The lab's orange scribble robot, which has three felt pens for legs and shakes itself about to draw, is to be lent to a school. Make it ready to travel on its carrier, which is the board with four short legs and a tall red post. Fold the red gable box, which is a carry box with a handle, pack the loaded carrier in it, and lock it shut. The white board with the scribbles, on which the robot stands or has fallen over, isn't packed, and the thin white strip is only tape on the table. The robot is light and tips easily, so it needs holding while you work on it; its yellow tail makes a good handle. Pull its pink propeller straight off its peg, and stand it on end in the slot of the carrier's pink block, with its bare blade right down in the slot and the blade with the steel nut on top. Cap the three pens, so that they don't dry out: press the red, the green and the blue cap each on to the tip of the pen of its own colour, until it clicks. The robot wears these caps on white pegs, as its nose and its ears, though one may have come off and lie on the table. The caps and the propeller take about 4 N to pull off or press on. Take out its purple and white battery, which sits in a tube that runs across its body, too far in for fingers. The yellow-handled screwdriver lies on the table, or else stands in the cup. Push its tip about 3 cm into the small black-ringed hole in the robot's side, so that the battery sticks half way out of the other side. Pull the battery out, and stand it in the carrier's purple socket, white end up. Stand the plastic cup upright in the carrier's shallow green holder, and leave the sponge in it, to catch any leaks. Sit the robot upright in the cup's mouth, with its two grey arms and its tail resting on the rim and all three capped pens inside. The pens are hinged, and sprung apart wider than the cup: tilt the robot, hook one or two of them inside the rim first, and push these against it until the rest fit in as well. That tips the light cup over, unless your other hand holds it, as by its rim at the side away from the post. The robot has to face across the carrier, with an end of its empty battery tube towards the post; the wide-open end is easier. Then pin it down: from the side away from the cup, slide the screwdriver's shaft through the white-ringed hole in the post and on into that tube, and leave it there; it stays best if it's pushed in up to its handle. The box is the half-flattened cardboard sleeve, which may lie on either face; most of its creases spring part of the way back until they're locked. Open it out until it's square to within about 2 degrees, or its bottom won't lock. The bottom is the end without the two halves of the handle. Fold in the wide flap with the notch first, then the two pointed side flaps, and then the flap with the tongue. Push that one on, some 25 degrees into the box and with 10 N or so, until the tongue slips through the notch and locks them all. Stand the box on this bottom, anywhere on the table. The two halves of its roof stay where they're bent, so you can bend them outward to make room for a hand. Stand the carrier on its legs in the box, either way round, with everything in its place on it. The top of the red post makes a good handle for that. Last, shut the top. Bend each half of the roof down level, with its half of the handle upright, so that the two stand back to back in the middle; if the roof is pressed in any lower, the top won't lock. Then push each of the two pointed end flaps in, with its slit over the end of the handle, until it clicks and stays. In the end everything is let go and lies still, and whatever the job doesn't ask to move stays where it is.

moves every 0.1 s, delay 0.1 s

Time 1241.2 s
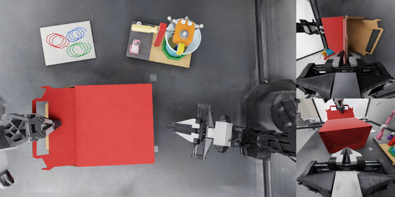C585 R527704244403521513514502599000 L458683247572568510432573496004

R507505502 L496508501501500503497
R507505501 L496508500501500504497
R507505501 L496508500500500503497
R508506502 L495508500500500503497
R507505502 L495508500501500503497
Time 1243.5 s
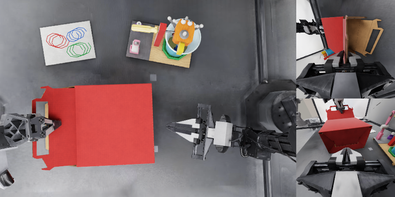C585 R527704244403522513514503599001 L458683247572568510432573496004

R511500507481502488505 L496507501501500503497
R512499507480502488500 L496508500501500503497
R513497505480501489505 L498505500500500503497
R513496503480500489500 L500502500
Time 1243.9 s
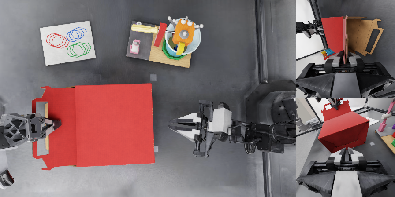C585 R528701246406534509517524596007 L458683247572568510432573496004

R513494502481500490506 L501496499500500504497
R514493502481501490505 L503490499500500505497
R514491501481502489508 L505482499500500506497
R513488501481502488506 L507474500500500506497
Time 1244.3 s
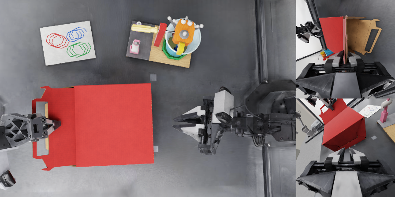C585 R531696247410544500522546586015 L458683247568573510427569496004

R510483502482504488508 L511465499500500505497
R508480505483506488505 L514461499499500504498
R508477505484508487508 L515461499499501503498
R507474506485509487506 L516462499499501503498
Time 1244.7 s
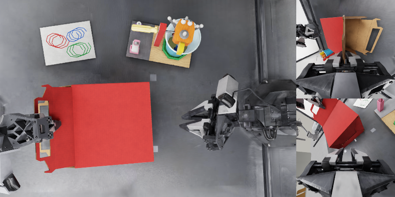C585 R535689248416554494534561571025 L460675248560579510421561495003

R508470507488511486507 L516464499500501503498
R509468507490511486500 L516467499500501504498
R510466507492512486506 L516470500500501503498
R511465506491513486500 L515473500500501502498
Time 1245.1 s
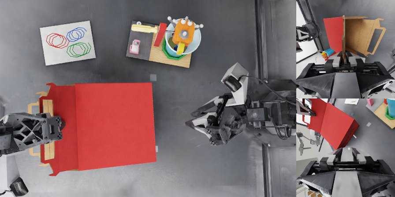C585 R537677250424565494553566553034 L464667247553584509416553495003

R512464504492513486506 L515476500500501501498
R514463501492512485500 L514477500500501501498
R509475499495508489500 L511481500
R511475497495507490500 L511481500500501499498
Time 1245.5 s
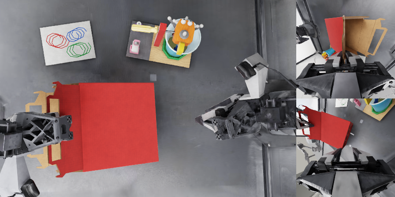C585 R542664252435576498571562535040 L467663248548588508412548494003

R513471495494509489500 L513481500500501499498
R512475495495508490500 L512481500
R513474494496507489506 L512483500501501499498
R515474493496508488506 L512482500
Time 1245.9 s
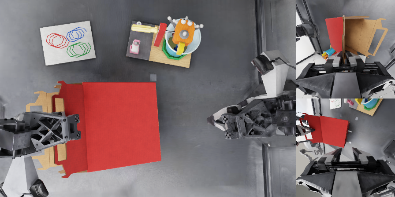C585 R546654251442582499580556522041 L470661248545589508411545494003

R515474493496507488500 L512484500501502499498
R513479493497506489500 L511484500
R510484494498505491500 L509485500
R508488494499503492500 L508485500500502498498
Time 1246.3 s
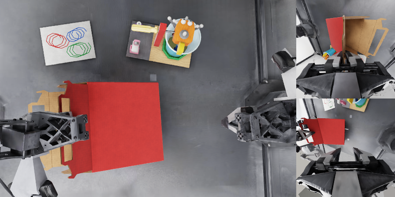C585 R552645249452588499587548511045 L473660248542590509410543494003

R506491496499502493500 L507485500
R505494496499502494500 L506486500
R503495496499502495500 L505486500500501497498
R503496496499501495500 L505487500501501497498
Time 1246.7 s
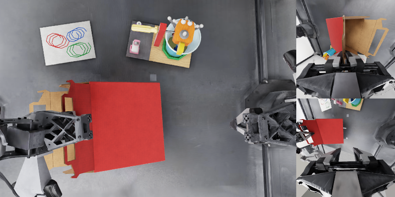C585 R555640248456590499590544506045 L475659248541591508409542494003

R503496496500501495500 L505486500501501497498
R503496496500502495500 L505487500501502497498
R502497496500501495500 L504487500500502497498
R500500498500500496500 L504486500501501496498
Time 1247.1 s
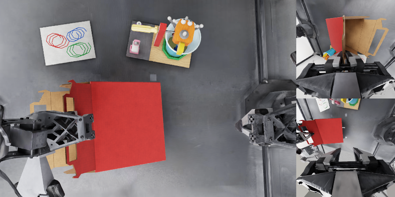C585 R556638247459591499591541504045 L475659248540591508409541494003

R499502499500500497500 L504487500500501496498
R498504498 L503487499501502496498
R498504499 L503487499501502496498
R498504499 L503487499500502496498
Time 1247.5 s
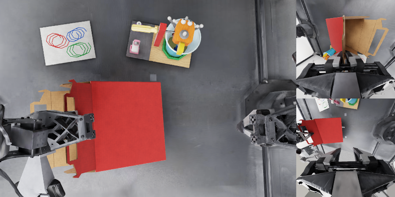C585 R557637247459591498591541503045 L475659248540591508409541494003

R498504499 L503487499500502496498
R498504499 L503487499500501496498
R498504499 L503487499501501496498
R498504499 L503487499501502496498
R498503499 L503487499500502496498
L503487499500501496498
L503487499500501496498
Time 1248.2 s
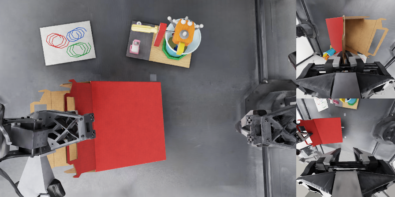C585 R556638247461592499592539503045 L475659248540591508409540494003

L503487499500502496498
L503487499501502496498
L503487498501502496498
L503487498501502496498
L503487499501502496498
L503487499500501496498
L503487499500501496498
L503487499500502496498
L503487498500502496498
L503487498501502496498
L503487499501501496498
L503487498501502496498
L503487499500502496498
L503487498500502496498
L503487498500502496498
L503487498501501496498
L503487498501501496498
L503487499501502496498
L503486498500502496498
L503486498500502496498
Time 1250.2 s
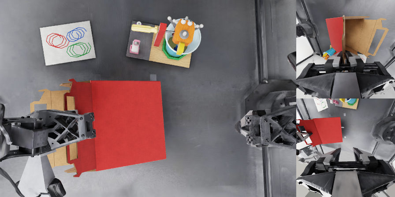C585 R556638247461592499592539503045 L475659249540591509409541494003

L503482498500502501498
L503477498500502507498
L503475499500502511498
L503475500500501511498
L508477501500501509498
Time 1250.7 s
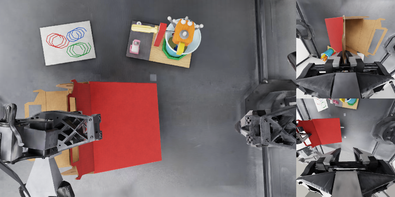C585 R556638247461592499592539503045 L476656248528596508404528494003

L513478501500501507498
L522482501500502503498
L530484501
L534486502500502496498
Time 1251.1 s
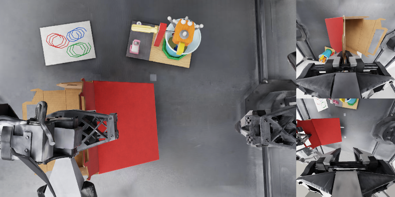C585 R556638247461592499592539503045 L481653248517598507402517493003

L535489502500501496498
L535492502500501495498
L535494502500501495498
L534496503500501494498
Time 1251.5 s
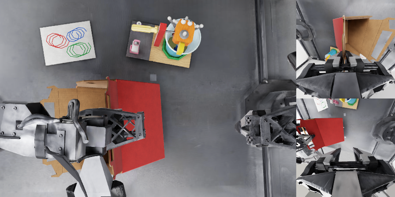C585 R556638247461592499592539503045 L494652249521598507402521494003

L532497502500502495498
L529499502500502495498
L527500502500501495498
L523501502500501496498
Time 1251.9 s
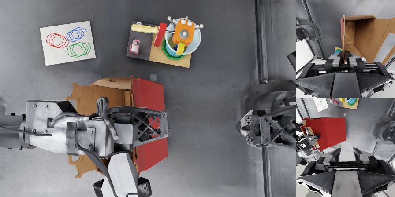C585 R556638247461592499592539503045 L506653250526596507404527494003

L520502502500501497498
L517504502
L515504502500501498498
L508501502
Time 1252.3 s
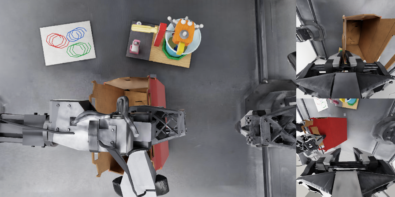C585 R556638247461592499592539503045 L514656250530595507405530495003

L506500501
L506492501501501497498
L507486500501501495498
L505487500501501495498
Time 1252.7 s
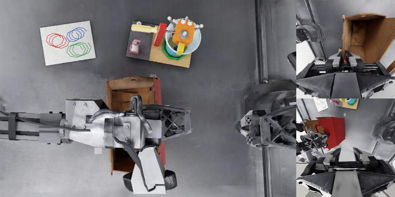C585 R556638247461592499592539503045 L517660251527596507404528494003

L505488500501501496498
L506489500501501496498
L506490500501501496498
L506491500501501497498
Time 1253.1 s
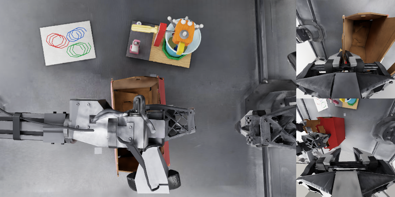C585 R556638247461592499592539503045 L519661251529595507405530494003

L504490500500501497498
L501490500
L499490499
L499490500
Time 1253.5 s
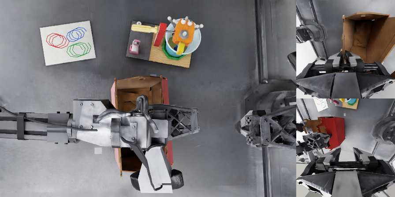C585 R556638247461592499592539503045 L521661251530595507405531494003

L499490499
L498489500
L498489499
L499490500
L499490499
L498489499
L499490499
L497485500
L495480499
L494475500
L494470499501501497498
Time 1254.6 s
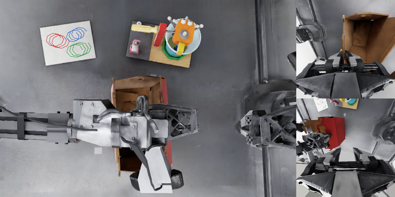C585 R556638247461592499592539503045 L520661251529596507404529494003

L497472500501502496498
L498473499501502495498
L498479499501502495498
L499482499501502495498
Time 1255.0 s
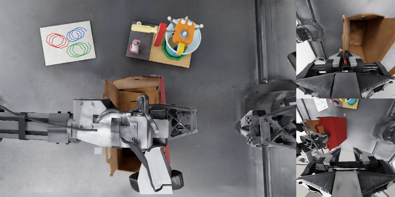C585 R556638247461592499592539503045 L519659251527596507404527493003

L498485499501502495498
L496487499501502495498
L495485499500501495498
L495487499501501496498
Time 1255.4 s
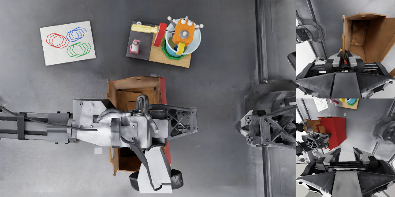C585 R556638247461592499592539503045 L519661251528596507404529494003

L496487499501502496498
L496487499500502497498
L496486499
L496486499
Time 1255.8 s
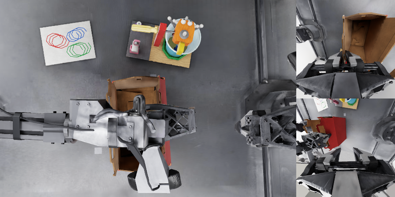C585 R556638247461592499592539503045 L519661251530595507405530494003

L496487499
L496487499
L496487499
L496486499
L496487499
L496487499
L496484499500501498514
L496482499500501498513
L497479499500501497524
L499474499500500495516
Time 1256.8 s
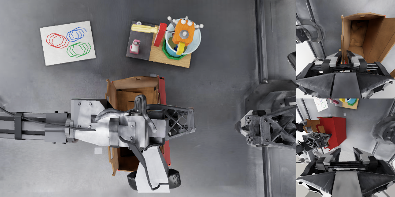C585 R556638247461592499592539503045 L518662251527596507404528494018

L499474500501500494508
L500476500501501494500
L497467498501501491500
L493456497501501488500
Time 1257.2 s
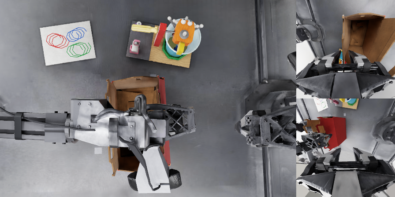C585 R556638247461592499592539503045 L519661251528596507404528493029

L489445497501501486500
L486438496501502486500
L484436494501502483500
L483434494501502480500
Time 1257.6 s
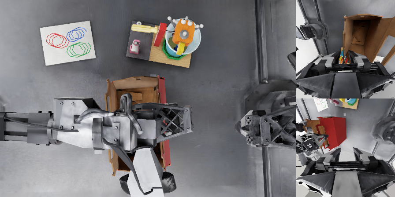C585 R556638247461592499592539503045 L517652251535593508407536492029

R496498500501499499500 L482438494499499478500
R491497500502499498500 L481443494497497479500
R481494500503499496500 L479456495493492483500
R474493499503498494500 L478465495490488487500
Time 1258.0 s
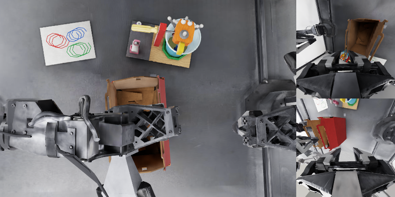C585 R555638247463593499593537503045 L514641250550586508414550489029

R473492499503498495500 L477471495488487489500
R475492501502499496500 L478473495487487490500
R479491501501501497500 L478474495486487490500
R482491502 L478475496486486490500
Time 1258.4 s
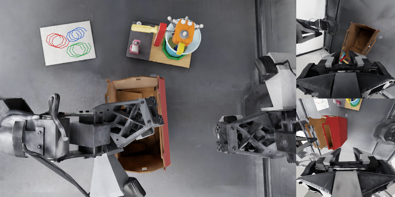C585 R545636246470595502595530507045 L507638249556583505424554463029

R485491502500502499500 L478474497486486490500
R488490502500502499500 L478476497486486490500
R490490502499503499500 L478476498486486490500
R491490503498504500500 L478477498487486490500
